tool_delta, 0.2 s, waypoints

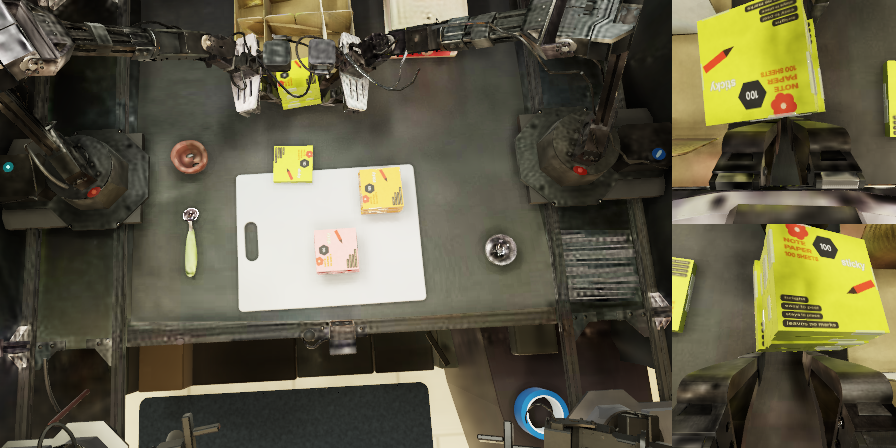R -22 969 468, -60 80 -4, -7 0 100, 31. L -119 976 469, 53 85 0, 4 -2 -100, 4. Camera 1002, 0 98 20, 100 0 0

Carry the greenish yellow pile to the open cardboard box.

R506490505500502499501 L510501501501504501499
